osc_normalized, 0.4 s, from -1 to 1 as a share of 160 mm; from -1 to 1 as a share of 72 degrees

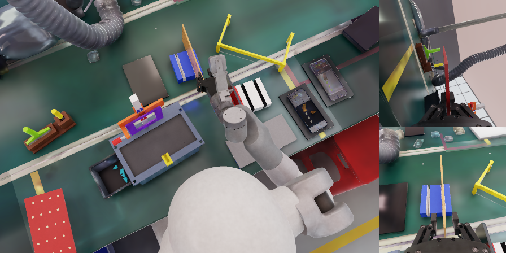R 465 -188 177, 87 -11 -48, -12 -99 0, 26. L 108 451 89, 99 0 13, -13 -14 98, 5. Camera 90 43 1037, 26 -12 -96, -42 -91 0

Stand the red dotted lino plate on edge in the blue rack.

[0.000, 0.000, 0.000, 0.000, 0.000, 0.000, 0.26, 0.154, -0.320, 0.447, 0.136, -0.110, -0.120, 1.00]
